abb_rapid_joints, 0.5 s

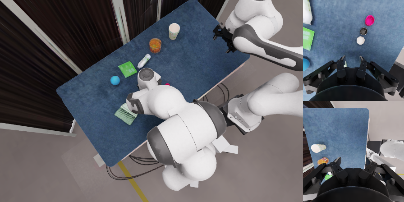R joints 0 -40 0 -153 0 113 44, 336 -251 316, 1 0 -100, -100 -2 -1, 85. L joints 4 8 -14 -152 6 160 13, 413 167 59, 0 0 -100, -96 -27 0, 48. Camera 157 336 1144, 18 -15 -97, -60 -80 1
T_ROB_R: MoveAbsJ [0.5,-40.4,-0.1,-152.7,-0.4,113.2,44.0], vmax, fine, tool0;
T_ROB_R: g_MoveTo 84.9;
T_ROB_L: MoveAbsJ [4.3,8.3,-14.3,-152.2,6.4,160.1,12.9], vmax, fine, tool0;
T_ROB_L: g_MoveTo 47.9;

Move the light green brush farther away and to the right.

T_ROB_L: MoveAbsJ [8.4,9.3,-11.4,-151.9,6.1,161.0,18.5], vmax, fine, tool0;
T_ROB_L: g_MoveTo 47.8;
